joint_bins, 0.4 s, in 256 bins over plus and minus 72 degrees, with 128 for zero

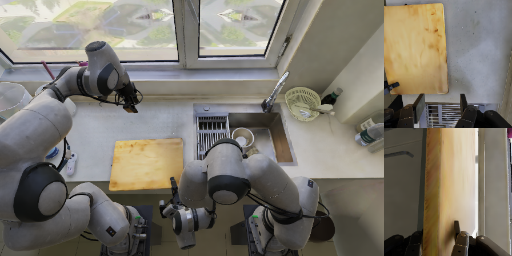R joints 61 47 29 -132 -113 93 81, 204 127 227, 90 26 -34, 35 2 94, 38. L joints -41 -19 33 -129 2 114 -100, 468 280 573, 0 -14 -99, 100 -1 0, 55. Camera -99 19 1387, 48 0 -88, -1 -100 0

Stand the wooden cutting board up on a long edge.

134 131 127 130 129 121 130 155 128 128 128 128 128 128 128 160
